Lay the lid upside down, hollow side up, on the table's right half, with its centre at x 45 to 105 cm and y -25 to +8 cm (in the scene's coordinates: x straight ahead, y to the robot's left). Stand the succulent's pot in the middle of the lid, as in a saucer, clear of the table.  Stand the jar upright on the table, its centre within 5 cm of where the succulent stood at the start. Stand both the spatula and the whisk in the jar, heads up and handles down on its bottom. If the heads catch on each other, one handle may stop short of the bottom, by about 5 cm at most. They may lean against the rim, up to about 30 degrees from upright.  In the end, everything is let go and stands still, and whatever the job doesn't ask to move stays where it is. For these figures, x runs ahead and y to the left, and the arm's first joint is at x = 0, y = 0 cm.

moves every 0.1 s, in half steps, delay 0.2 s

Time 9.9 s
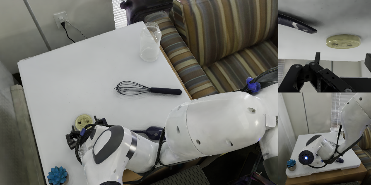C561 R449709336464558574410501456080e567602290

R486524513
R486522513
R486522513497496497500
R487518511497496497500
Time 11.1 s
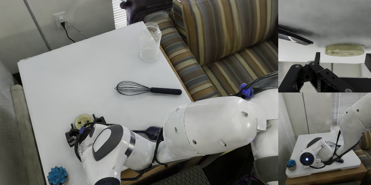C561 R447714339463557574410500455080e567611292

R501504496
R501502496
R501502496
hold
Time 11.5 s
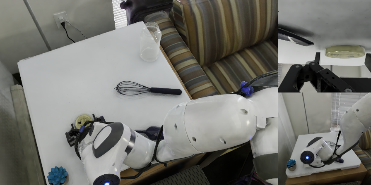C561 R447715339464559573411501455080e568611293

hold
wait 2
R500498500500500500460
R500498500500500500460
R500498500500500500460
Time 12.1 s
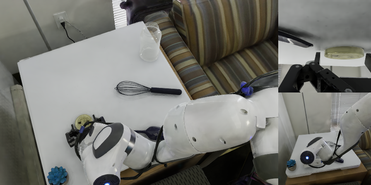C561 R447715339464559572411501455077e568611293

R500498500500500500460
R500498500500500500460
R500498500500500500460
R500498500500500500460
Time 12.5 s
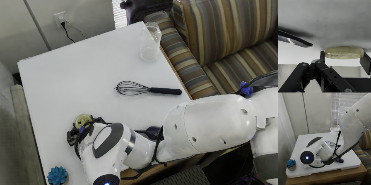C561 R447715339464559572411501455066e568611293

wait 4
R502486501
R502474501498500499490
R506462500491500495490
R510454501484500490490
R527456501474498481490
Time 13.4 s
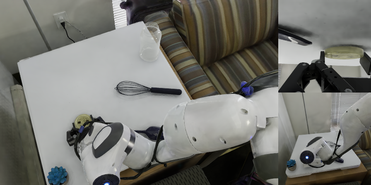C561 R446714339464559572411500455065e568610293

R542460499466496474490
R563468498458494470490
R578474496455494467490
R595478492454494465490
